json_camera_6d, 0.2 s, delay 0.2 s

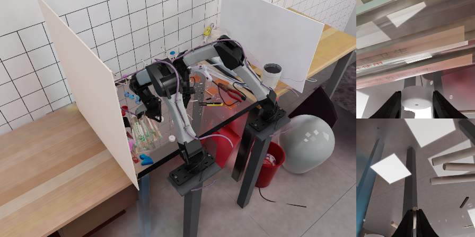R 35 -63 1516, 6 88 47, 99 -11 8, 3. L -92 -4 1459, 35 65 67, -4 -71 70, 29. Camera 1072, 0 -69 -73
{"right": {"position": [0.035, -0.063, 1.516], "rotation": [-0.123, -0.461, 0.879, 0.990, -0.114, 0.078], "gripper": 0.003}, "left": {"position": [-0.092, -0.004, 1.459], "rotation": [-0.934, 0.276, 0.226, -0.039, -0.708, 0.705], "gripper": 0.029}}

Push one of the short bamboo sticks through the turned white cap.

{"right": {"position": [0.032, -0.089, 1.486], "rotation": [-0.319, -0.570, 0.757, 0.946, -0.141, 0.292], "gripper": 0.000}, "left": {"position": [-0.092, -0.004, 1.459], "rotation": [-0.934, 0.276, 0.226, -0.039, -0.708, 0.705], "gripper": 0.026}}
